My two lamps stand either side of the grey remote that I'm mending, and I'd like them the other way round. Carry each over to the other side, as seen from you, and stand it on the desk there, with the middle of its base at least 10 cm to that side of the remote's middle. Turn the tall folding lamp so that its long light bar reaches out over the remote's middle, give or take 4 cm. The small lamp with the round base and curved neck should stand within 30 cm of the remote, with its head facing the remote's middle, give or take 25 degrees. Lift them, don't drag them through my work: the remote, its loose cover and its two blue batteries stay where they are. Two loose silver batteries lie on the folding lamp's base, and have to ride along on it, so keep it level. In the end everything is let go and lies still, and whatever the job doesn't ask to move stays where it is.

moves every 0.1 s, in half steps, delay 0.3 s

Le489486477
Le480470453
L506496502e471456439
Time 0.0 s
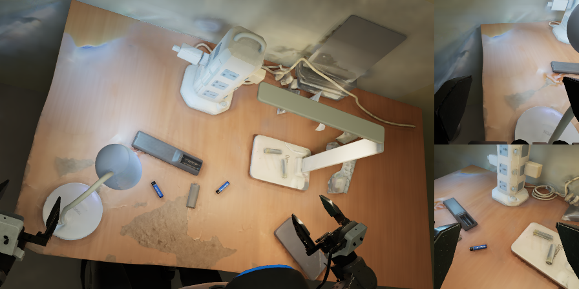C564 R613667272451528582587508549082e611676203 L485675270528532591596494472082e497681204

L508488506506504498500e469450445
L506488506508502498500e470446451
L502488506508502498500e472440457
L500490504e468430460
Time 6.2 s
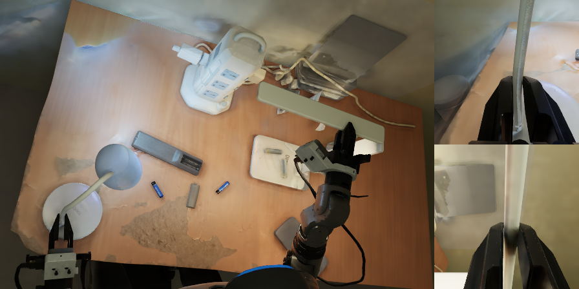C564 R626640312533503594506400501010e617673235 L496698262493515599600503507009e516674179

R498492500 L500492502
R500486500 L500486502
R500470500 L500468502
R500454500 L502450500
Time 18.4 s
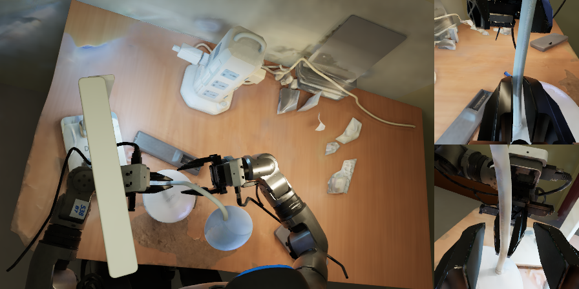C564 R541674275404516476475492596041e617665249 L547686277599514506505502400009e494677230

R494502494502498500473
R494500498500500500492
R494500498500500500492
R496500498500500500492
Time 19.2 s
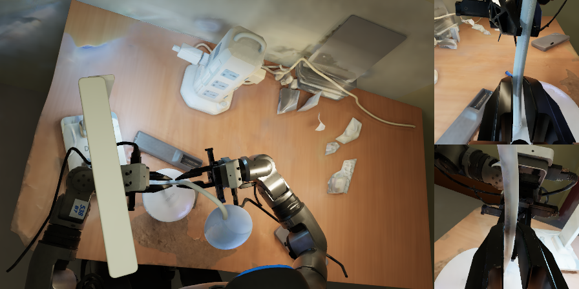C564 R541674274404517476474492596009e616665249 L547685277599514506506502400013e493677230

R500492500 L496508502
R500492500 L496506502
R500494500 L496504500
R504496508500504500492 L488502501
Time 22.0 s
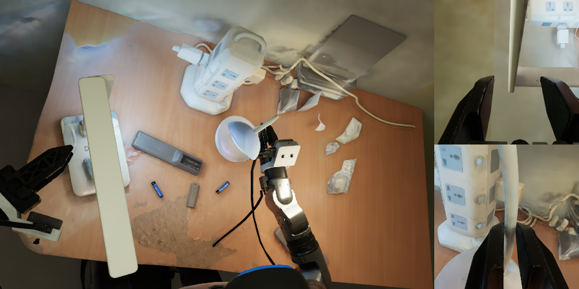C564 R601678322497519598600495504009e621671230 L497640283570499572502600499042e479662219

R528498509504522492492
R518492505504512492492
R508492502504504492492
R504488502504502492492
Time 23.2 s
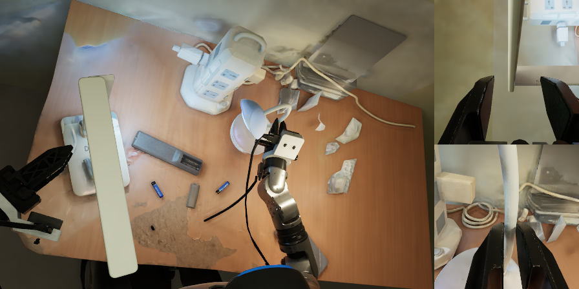C564 R611679325521519596598491480009e617674234 L496640283569500572501600500042e479662219

hold
R498506500 L508498508500502500500
R500508500 L519498515500506500500
R500520500 L538496534498512498500
R500530500 L552498547498516498500
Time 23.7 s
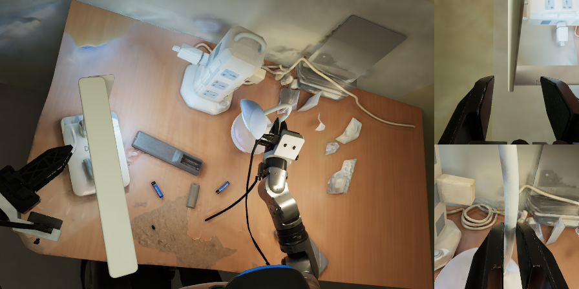C564 R610679325521519596598491481009e617674234 L496640283569500572501600500042e479662220

R500540498 L548500546496514498500
R502540498 L538510536494510500500
R500534498 L519510519494506500500
R500526498 L510506509
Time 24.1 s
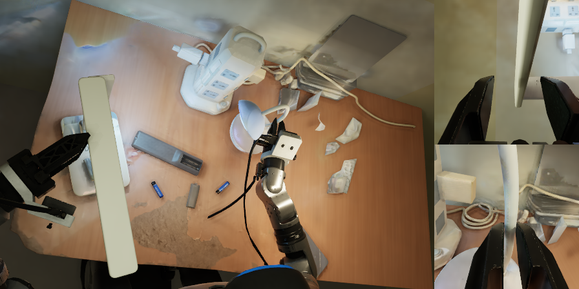C564 R610682326521518596598491481009e616674234 L504638289575499566501600501042e480661226

R500516498 L504502504500502498460
R500512498 L504498502502502498460
R498510496 L504496500502502498473
R498508496 L504498500500502500490
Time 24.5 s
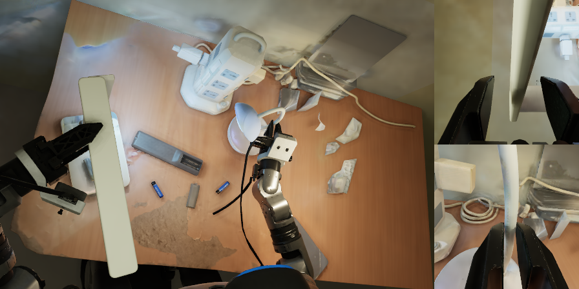C564 R611685326521518596598490480009e615675234 L506640292576501565501600498034e481661229

R498508496 L504498500500502500490
R498508498 L504498500500502500490
R498506498 L502492500
R498504498 L500486500
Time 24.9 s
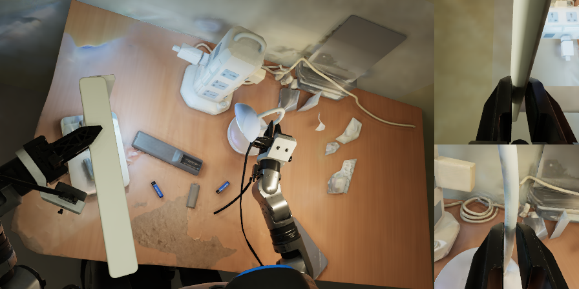C564 R611686326521518596598490480009e615675234 L506640292576500565501600499010e481661230

R500504498 L500470500
L498454500
L498442498
L500432494508500494491
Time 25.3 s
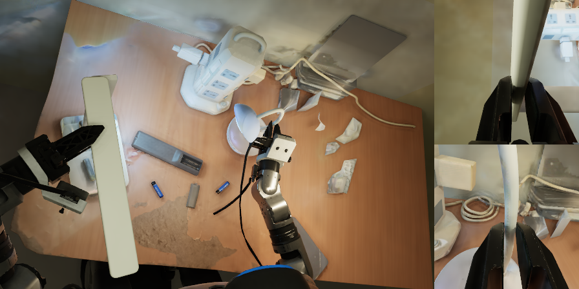C564 R610686326521518596598491481009e615676233 L507639292577501564500600498010e481660230

L502432492512502491490
L504440492511502489490
L502458494510502492490
L502468494510502494490
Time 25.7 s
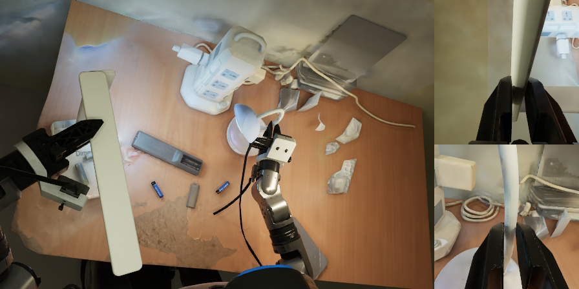C564 R610686326521518596598491481009e615676233 L506635293576507565497600493010e479657231

L502468494512502493490
L500466492512502493490
L500468494512502491490
L500468494512502491490
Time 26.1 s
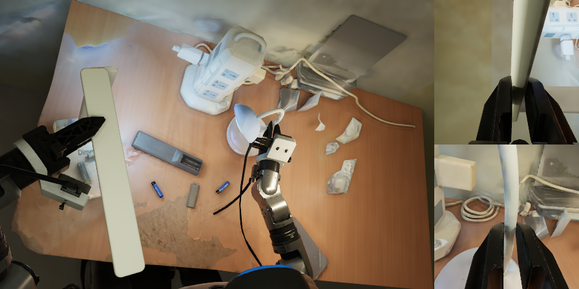C564 R610686326521518596598491481009e615676233 L506633293576507565497600493010e479655231

L500472494510500492490
L498480496508500496490
L500490496
hold
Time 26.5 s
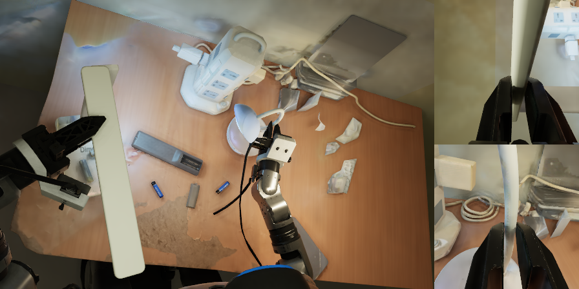C564 R610686326521518596598491481009e615676233 L506630292576502565500600496010e479655232

hold
hold
R500502500500500500534 L500502504500496500490
R500502500500500500534 L500502508500492500490
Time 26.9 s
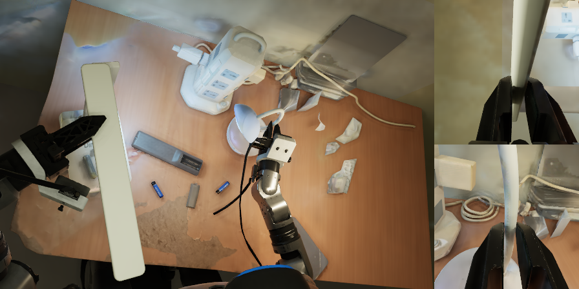C564 R610686325521518596598491481009e615676233 L506628292576500565501600498010e479654232

R500502500500500500525 L501502518500482500490
R502502500500502500506 L501504526500476500490
R502500490500498500500 L502504538500464500490
R501496480 L502504546502456498490
R496484456500490500500 L503502554504450500490
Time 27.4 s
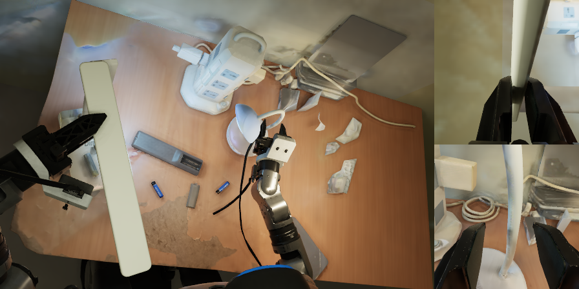C564 R610686326520518596598491481041e615676233 L506628293573500569501600498010e479655230

R493474438500486500500 L503500558504446500490
R494468426502484500500 L503500562504444502490
R490466426502482502500 L505502562502444502490
R491468446504486504500 L503502564504444502490
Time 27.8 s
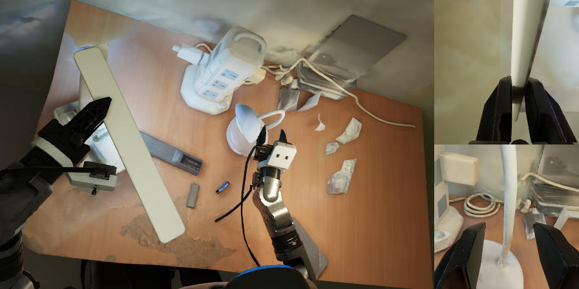C564 R610686318517519597598490485041e618674226 L508629302551500586502600499010e480658230

R492470464506490504500 L501502564504444502490
R495482484504496502500 L499506558504448504490
R500490494 L497510552502452506491
R502496500 L494516538502462508490
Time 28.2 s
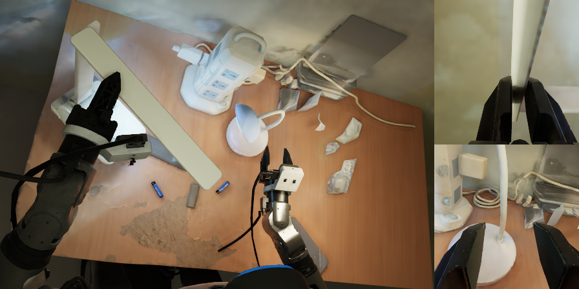C564 R609683308509519598599491493041e623671217 L510630311527500596503600499010e483659236

R504498500 L493518528504468506490
R504500500 L493518514506478506490
R504500500 L494514506508486506490
L494506500512492505490
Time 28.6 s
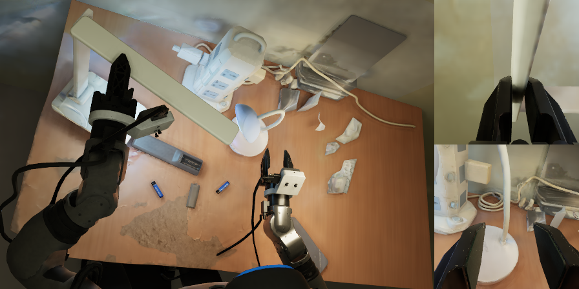C564 R608681307507518598599491494041e624670215 L511634319505503600503600497010e488659245

L496506498510494506491
L500506498506496504490
L500504498504498504490
hold
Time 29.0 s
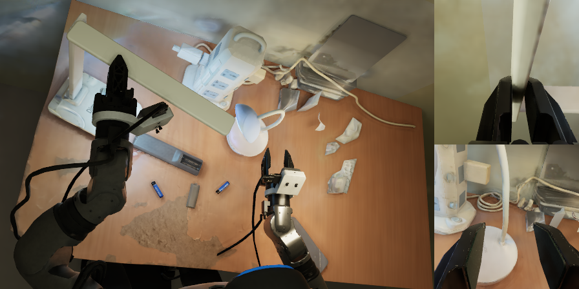C564 R608681307507518598599491494041e624670215 L510639321498501600502600499010e490661245

hold
hold
hold
L500500498500498504529
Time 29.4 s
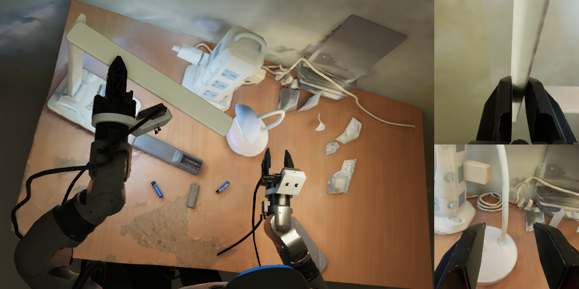C564 R608681307508518598599491494041e624670215 L510640321498499600502600501010e490663245

L500500498500498504529
L500504500498500502521
L502510502
L502508502
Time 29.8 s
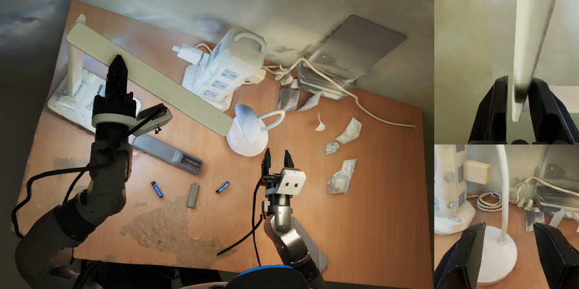C564 R608681307508518598599491494041e624670215 L510638320497497600501600503034e490663245

L502508502
L500506502
L502504490498504500500
L501504480500508500500
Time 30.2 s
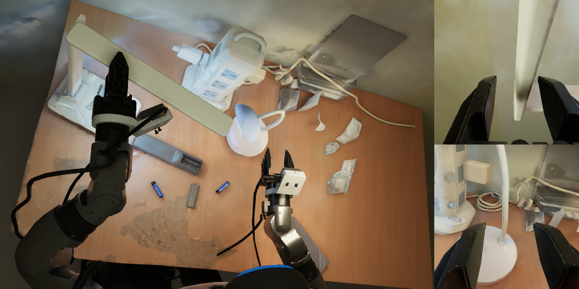C564 R608681307508518598599491494041e624670215 L510639320497497600500600503037e490663244

L494504454500520494500
L489504436501532488500
L479504431501542476500
L475504433500548466500
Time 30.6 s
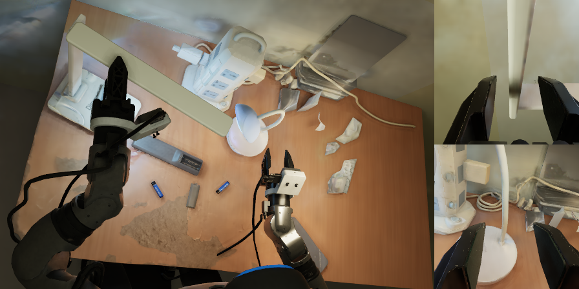C564 R608681307508518598599491494041e624670215 L509641318500500600500600500037e488663241

L474494451502540468500
L476490467503528474500
L487486485503516484500
L492494492502508492500
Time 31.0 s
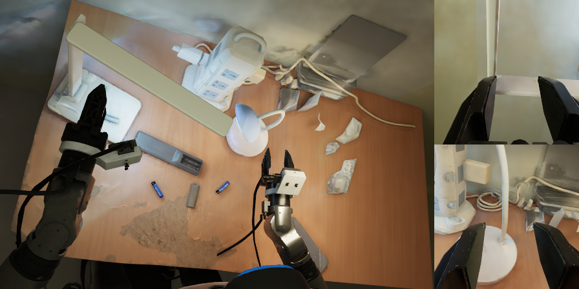C564 R608681307508518598599491494041e624670215 L505646308521503598513599494037e482665227

L496496496
hold
hold
hold
